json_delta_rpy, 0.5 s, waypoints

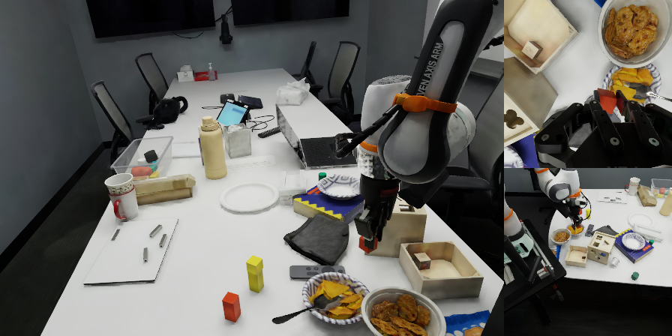R 363 -41 156, 2 0 -100, -1 100 0, 31. Camera 86 540 625, 68 -61 -42, -70 -71 -8

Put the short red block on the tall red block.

{"arm": {"position": {"x": 122.3, "y": 169.7, "z": -6.2}, "rotation": {"roll": 0.0, "pitch": 1.3, "yaw": 14.5}, "grip": 0.00}}
